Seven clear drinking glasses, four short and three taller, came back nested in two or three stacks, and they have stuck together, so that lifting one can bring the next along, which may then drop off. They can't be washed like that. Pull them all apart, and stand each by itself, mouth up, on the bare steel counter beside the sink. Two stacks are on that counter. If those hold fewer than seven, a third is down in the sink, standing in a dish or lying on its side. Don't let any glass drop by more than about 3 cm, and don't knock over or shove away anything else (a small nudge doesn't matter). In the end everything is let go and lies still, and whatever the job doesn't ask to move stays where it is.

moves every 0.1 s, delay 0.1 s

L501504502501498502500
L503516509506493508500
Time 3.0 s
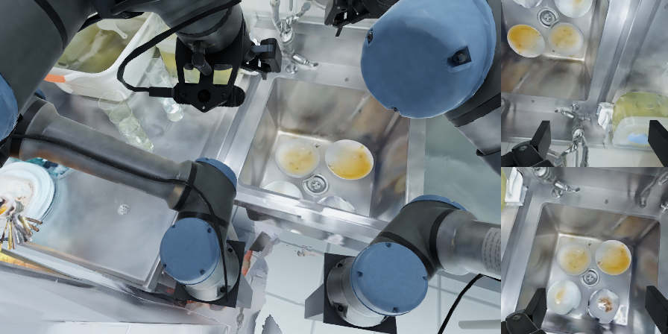C559 R546581370506587549599501487087 L490583351508587548401501515087

L504532520512486516500
L502546530520481524500
L497552536525480529500
L491553539530482532500
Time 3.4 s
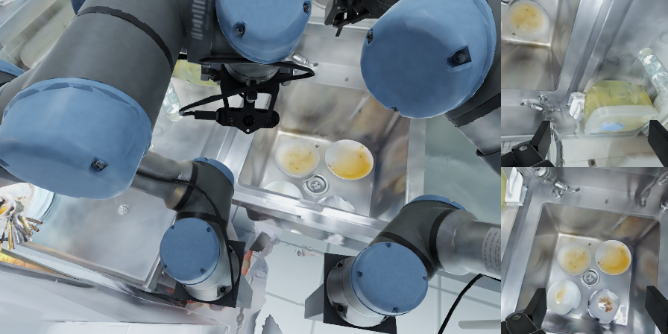C559 R546581370506587549599501487087 L490595358481576562402479496087

L484549540531487532500
L479544538530492531500
L478537534525498529500
L479531527520501525500
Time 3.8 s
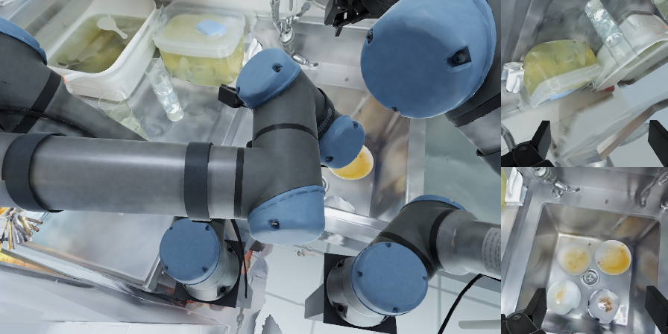C559 R546581370506587549599501487087 L485612373447534578420450468087

L483523520514504519500
L488515512509503512500
L495506505504502505500
L498502501
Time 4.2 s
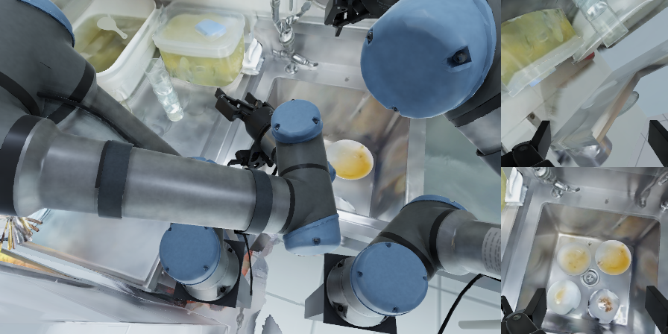C559 R546581370506587549599501487087 L479620379445508583431439461087

hold
hold
hold
L500501501500499498500
L499504501502497492500
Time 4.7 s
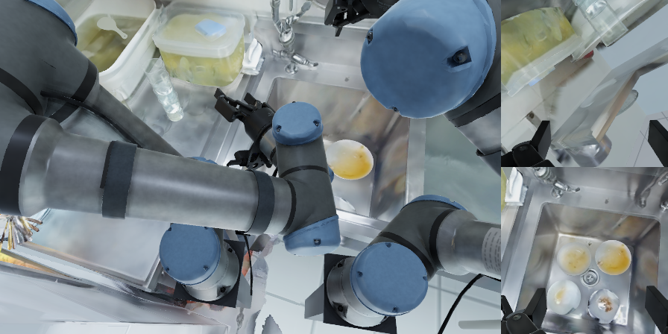C559 R546581370506587549599501487087 L479621379445508583431439460087

L498509503505494483500
L497514505510490474500
L497517507513486466500
L497518509516483460500
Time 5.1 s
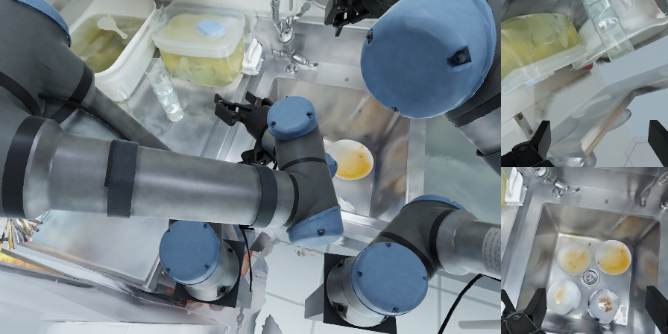C559 R546581370506587549599501487087 L478625381440516578422466447087

L498519512519481456500
L499518515523478453500
L500517518526476452500
L500513522527474452500
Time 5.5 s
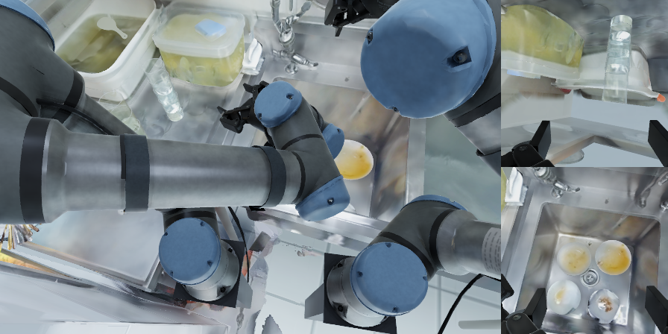C559 R546581370506587549599501487087 L477631385435531569433519429087

L500510525528473453500
L500506527528472455500
L499503527528473459500
L498500527526474463500
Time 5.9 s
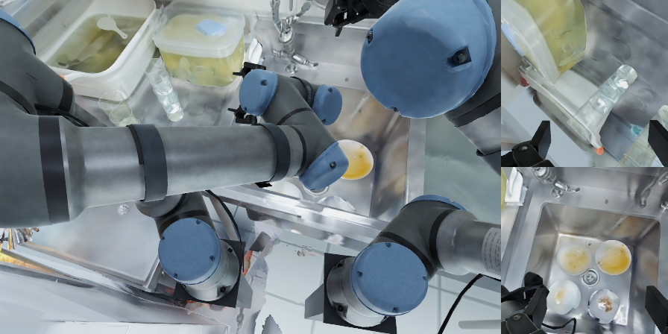C559 R546581370506587549599501487087 L477634394436547561486571431087

L496497525523477468500
L496496522519481473500
L496496517515486480500
L498498511509491488500
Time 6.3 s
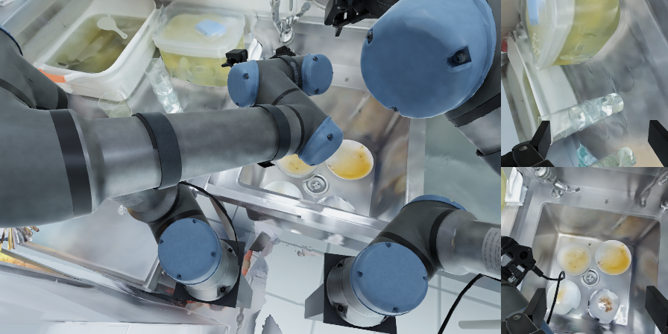C559 R546581370506587549599501487087 L476634403440555558534583456087

L499499505504496495500
hold
hold
hold
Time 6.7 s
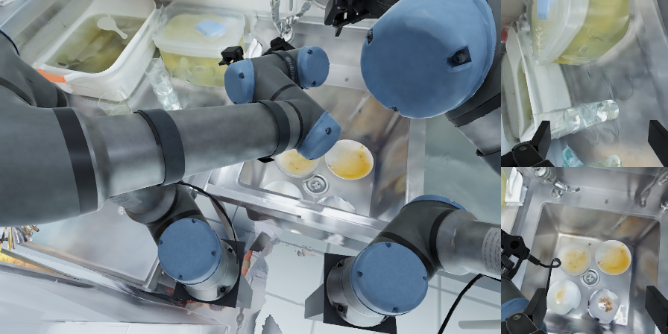C559 R546581370506587549599501487087 L476633405440556558542583464087

hold
L498500501501498498500
L490500503502491494500
L478501507504481487500
L467501510506472480500
L458502513509464475500
L452500515511457472500
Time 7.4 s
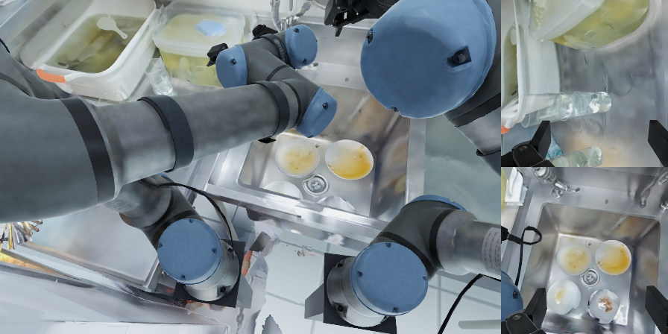C559 R546581370506587549599501487087 L467634408438564546564575482087

L447498517513452470500
L443496518515449470500
L441494519517448471500
L439492520517449474500
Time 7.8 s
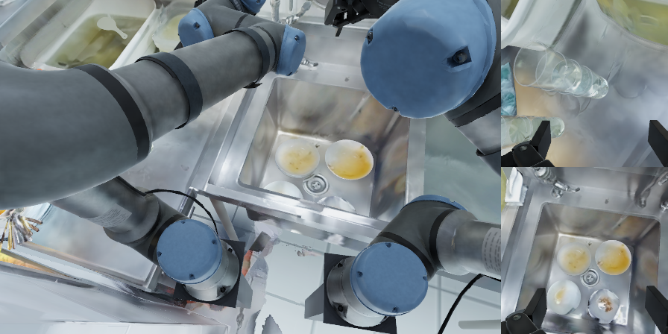C559 R546581370506587549599501487087 L445632415447583519579540547087

L440489518517452476500
L443488516515457479500
L450488513513463483500
L461491510510472488500
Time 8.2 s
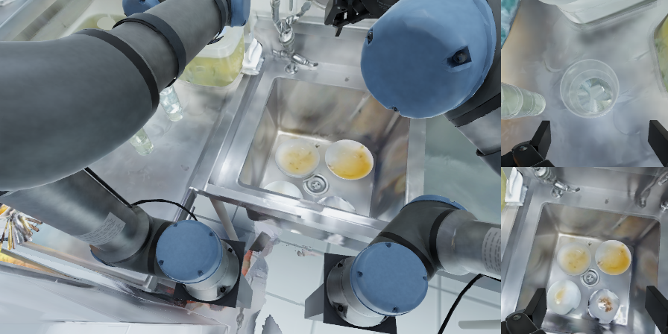C559 R546581370506587549599501487087 L426629420461592512551511585087

L475494506506482492500
L489497502503493496500
L497499501
hold
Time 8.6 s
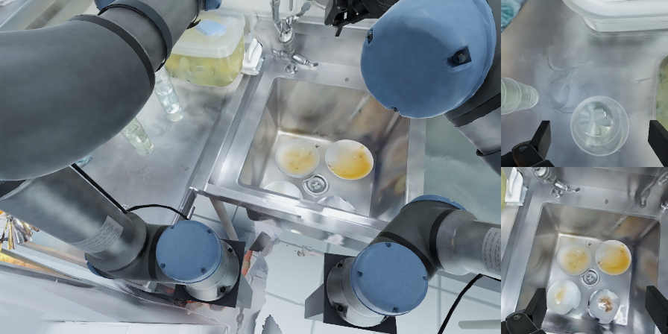C559 R546581370506587549599501487087 L417627422468594511533500595087

hold
hold
R500502501500501499500
R502508504499503496500
R504518509499506492500
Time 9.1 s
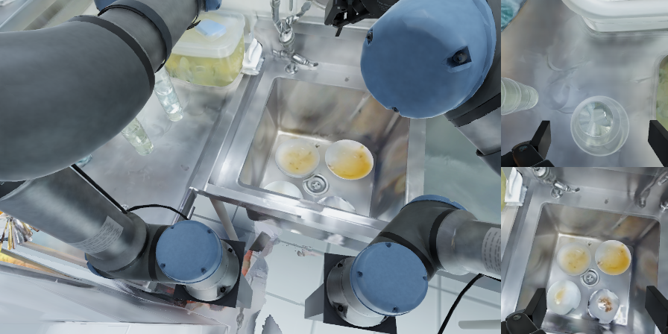C559 R547582370508587549599499486087 L417627422468594511533500595087

R505526514498509487500
R506531518500511483500
R505532521502512479500
R504531524506511476500
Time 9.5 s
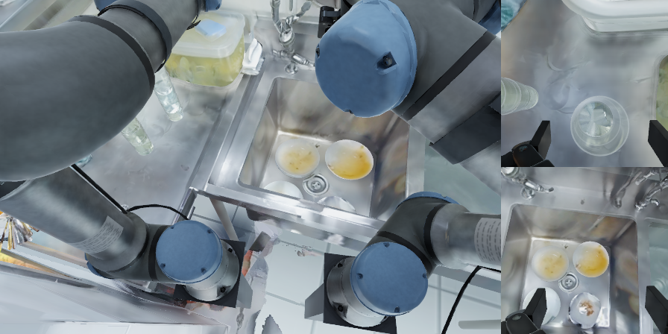C559 R549592376531583546594480473087 L417627422468594511533500595087

R499527527509509473500
R492522530513506472500
R482517532517501472500
R471512533521496473500
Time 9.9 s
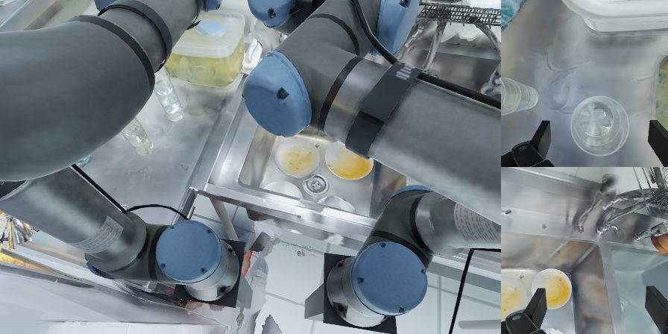C559 R547600385557564551582457462087 L417627422468594511533500595087

R458509533523489474500
R444508531523484477500
R432510527522478480500
R423514521520475484500
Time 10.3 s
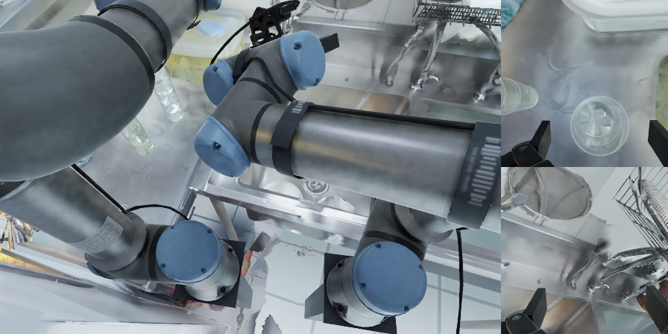C559 R531603397563526573572444458087 L417627422468594511533500595087

R418519514517472487500
R417524506514471490500
R421527499510472492500
R430529494506474494500
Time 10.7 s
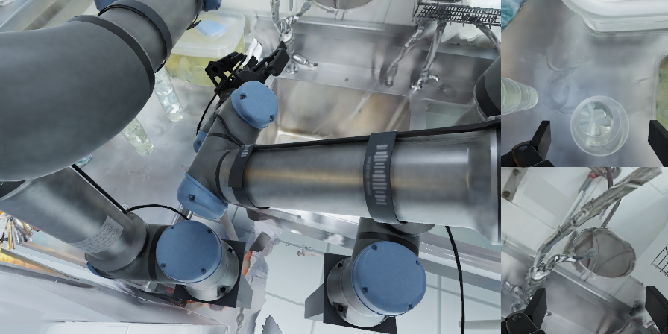C559 R499611401531498595575440474087 L417627422468594511533500595087

R442527491503478496500
R457522491502483498500
R473514494501490498500
R488506497500496499500
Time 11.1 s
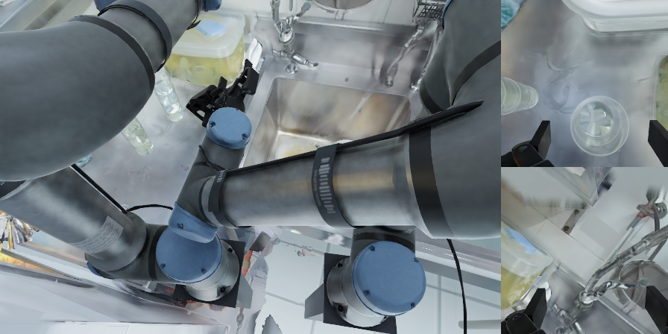C559 R482619399510494599577437489087 L417627422468594511533500595087

R497502499
hold
hold
hold
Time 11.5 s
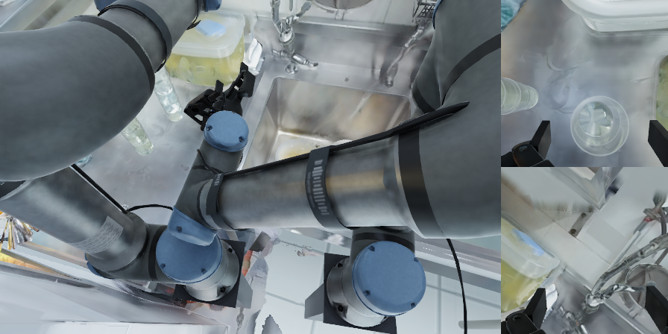C559 R481620398508494600577437490087 L417627422468594511533500595087

R497500501500499501500
R490499505501496503500
R478499510502492505500
R467500514502487508500
R458503517501483510500
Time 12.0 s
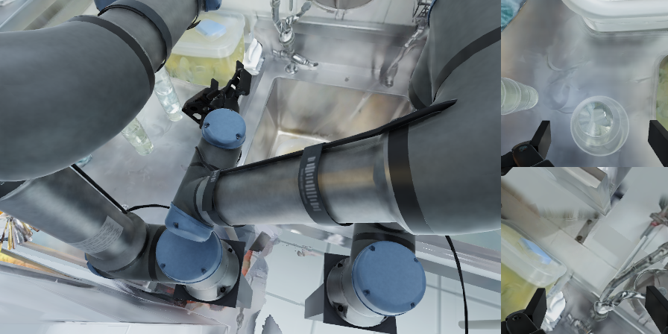C559 R474620401499493600581441496087 L417627422468594511533500595087

R451507518499480513500
R447512517496478514500
R445518515493477515500
R446525512489477516500
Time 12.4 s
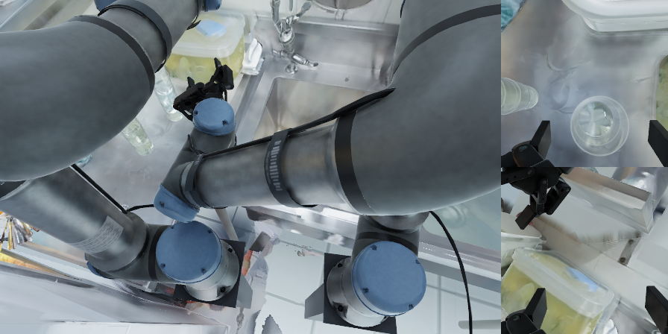C559 R458623407477494597587455517087 L417627422468594511533500595087

R448530509486477516500
R453533505483479515500
R459534502482481513500
R466532499482484511500
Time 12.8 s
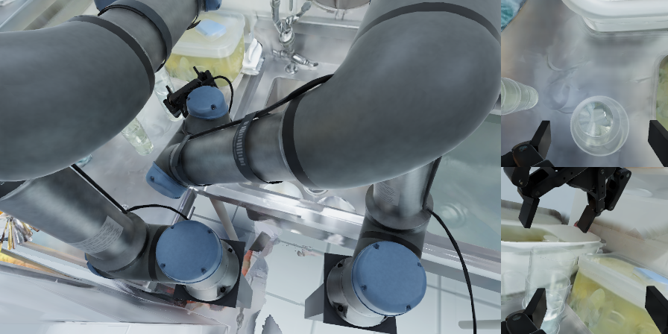C559 R439633410451503587585478548087 L417627422468594511533500595087

R474529498484487509500
R481522497487490507500
R489515498491494504500
R495506499496497502500
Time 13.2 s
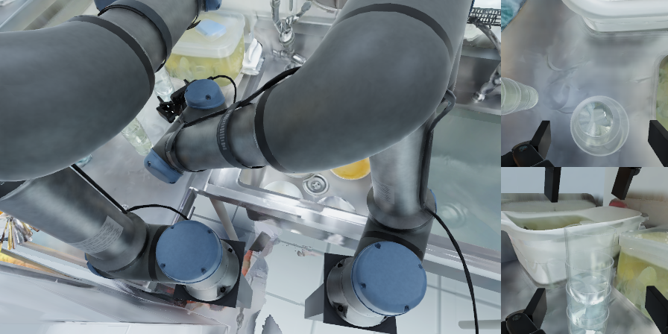C559 R430643409437513576577499564087 L417627422468594511533500595087

R499502500
hold
hold
hold
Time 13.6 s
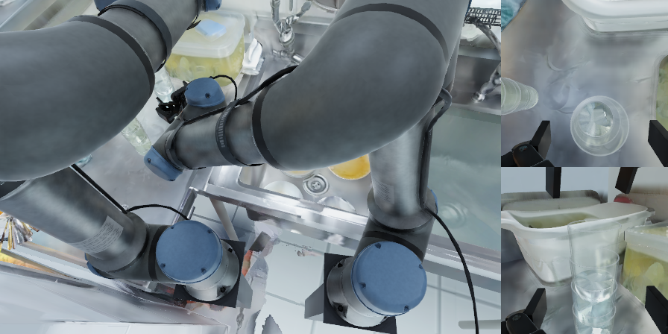C559 R429644409436514576576500565087 L417627422468594511533500595087

R497502504 L500503500
R493503509 L500507501
R490504513 L500510501
R491504513 L500511500
R491504513500500500495 L501510500500500500494
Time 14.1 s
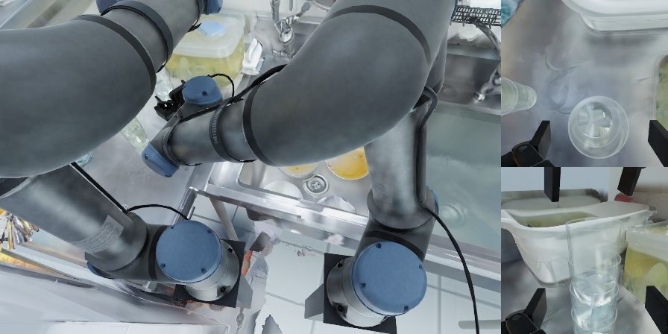C559 R427645412436514576576500565087 L417629423468594511533500595087

R491503513500500500495 L501510500500500500494
R490503513500500500494 L500510500500500500495
R490502512 L500511500
R489502512 L500511500
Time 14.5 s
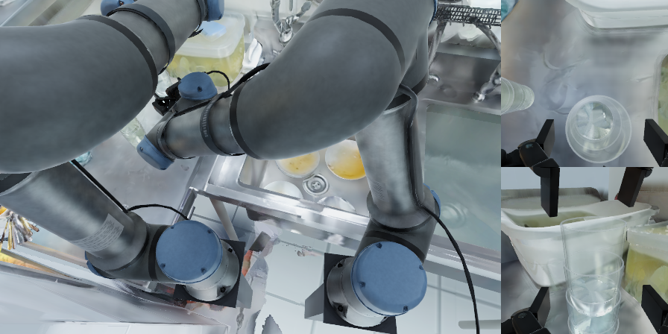C559 R424646416436514576576500565082 L418632423468594512533500595081

R489502512 L500511500
R489502513 L500510499
R490502512 L500510499
R490502512 L500508499
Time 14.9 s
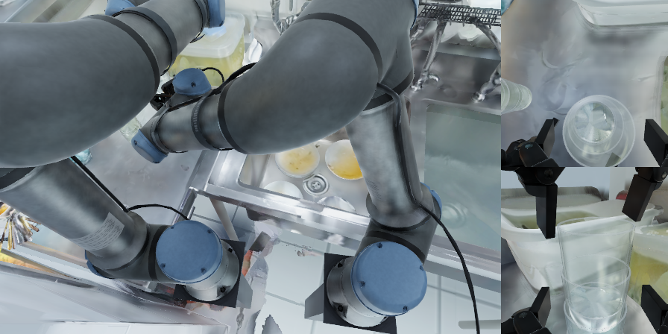C559 R420647421436514576576500565081 L418636423468594512533500595082

R491502511 L500508499
R492501510 L500507499
R493501508 L500507499
R496501504500500500460 L500504500499500500460
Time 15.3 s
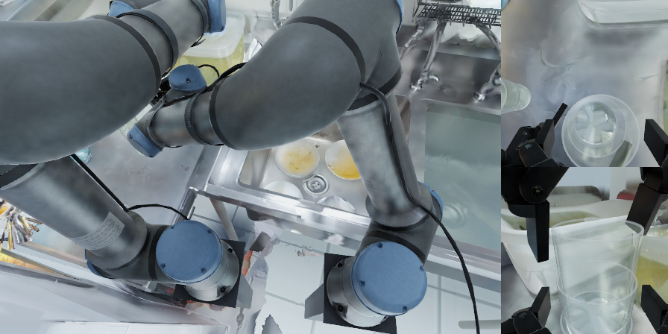C559 R417648425436514576576500565081 L418638423468594512533500595082

R498500502500500500460 L500502500499500500460
R500500500500500500460 L500501500500500500460
R500500500500500500460 L500500499500500500460
R499499500500500500460 L500500499500500500460
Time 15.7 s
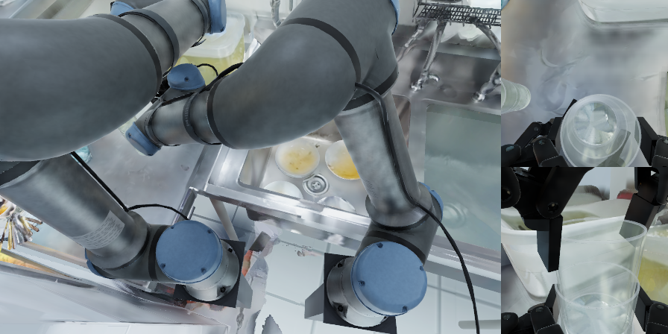C559 R416648426436514576576500565064 L418639423468594511533500595067

R499499500500500500460 L500500499500500500460
hold
hold
hold
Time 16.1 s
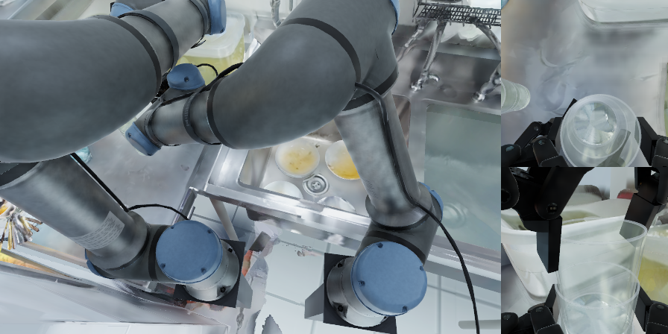C559 R416648425436514576576500565064 L418639423468594511533500595067

hold
L500499500
L500497500
L500492500
L500487500
L500484500
L500484500
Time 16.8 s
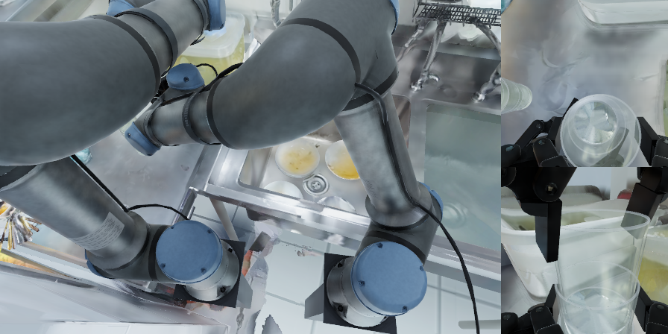C559 R416648425436514576576500565064 L418636423468594511533500595067

L500484501
L500484501
L500483501
L500483500
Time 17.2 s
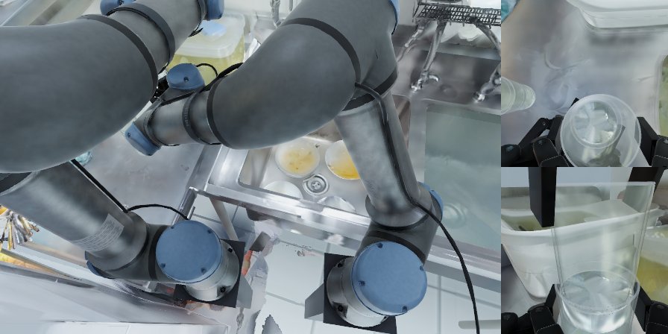C559 R416648425436514576576500565064 L418631422468594511533500595067

R500501500500500500518 L500483501
R500501500500500500518 L500484501
R500500500500500500518 L500484501
R501501500500500500514 L500484501
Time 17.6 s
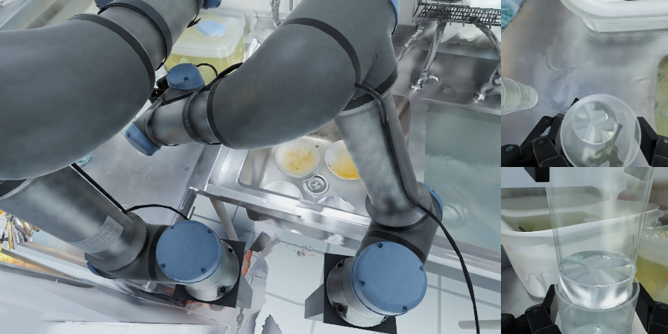C559 R416648426436514576576500565074 L418625422468594511533500595067

L500489501
L499490502
L498490502
L498489503
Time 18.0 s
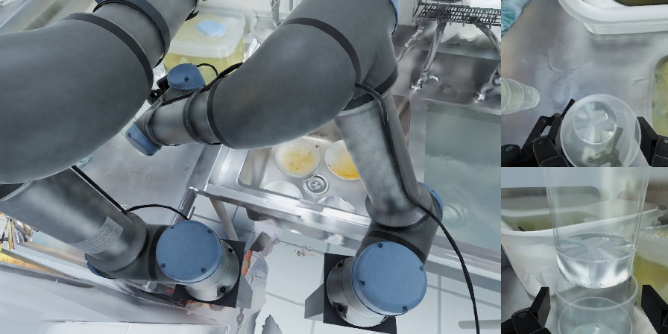C559 R416648426436514576576500564082 L418622423468594511533500595067

R508491489 L492482510
R517481479 L486473519
R515481481 L488478516
R506490492 L495491507
